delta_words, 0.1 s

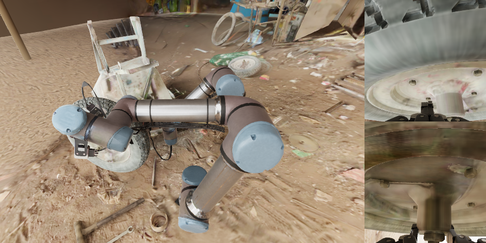R -333 546 680, -97 7 -24, -7 -100 -2, 37. L -368 476 566, -27 72 64, 80 54 -27, 1. Camera 874, 0 59 81, 100 1 0

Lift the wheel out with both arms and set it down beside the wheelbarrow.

R left 5 down 47 near 5 ccw 2 tipright 1 close 37 L left 6 down 53 ccw 1 tipright 1 close 1
